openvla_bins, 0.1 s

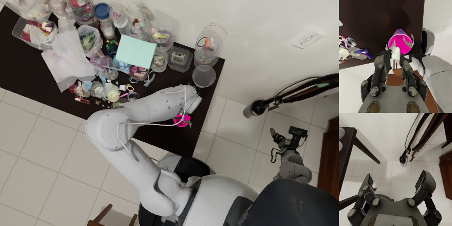R 602 97 957, 22 -67 71, 96 27 -4, 121. L 64 -10 929, 0 17 99, 81 58 -10, 20. Camera 1151, 0 -17 -99

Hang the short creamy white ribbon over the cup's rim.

128 128 128 128 128 128 255 131 128 128 128 128 128 0
